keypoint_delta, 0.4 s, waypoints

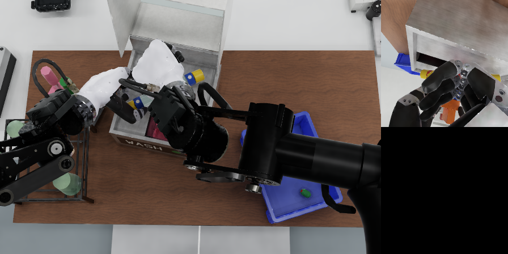R -71 775 291, -9 100 4, -69 -9 71, 35, tips -56 110 186, -63 169 204, -63 120 151, -83 124 141, -103 129 132. L -112 806 271, 77 63 -6, -8 20 98, 25, tips 36 114 188, 39 176 198, 43 127 147, 64 131 139, 85 135 132. Camera 976, -3 96 26, 100 3 0

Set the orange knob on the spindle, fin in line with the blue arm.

R500500500514502483484498517t500496501i501508500 L500500500502494475498504524t500500500m500500500
